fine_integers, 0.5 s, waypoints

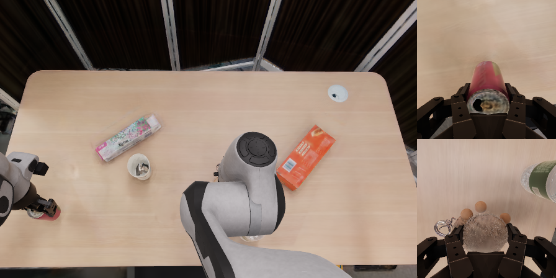R 336 -144 136, 0 9 -100, -100 0 0, 57. L 318 377 103, -20 5 -98, -23 -97 0, 48. Camera 191 -74 890, 37 -4 -93, -7 -100 2
33603,-14421,13602,-21809,21750,1015,5686,31764,37678,10294,-30815,3666,3265,4806

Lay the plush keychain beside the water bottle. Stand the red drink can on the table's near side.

31506,-29307,11602,-23334,19640,1676,3539,31764,37678,10894,-30826,3740,3240,4801
